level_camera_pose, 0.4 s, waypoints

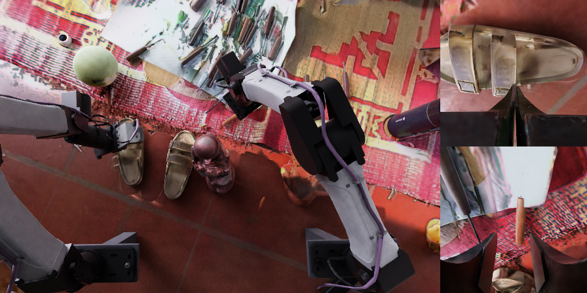R 63 775 247, 13 98 15, 59 5 -81, 41. L -314 753 108, 35 94 -3, 21 -11 -97, 0. Camera 835, 1 99 15, 100 -1 0
R516694312513598515559505419041 L422688277535594497521489403000

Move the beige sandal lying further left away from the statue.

R516694311515598514559503419042 L422693279534594502519495402000
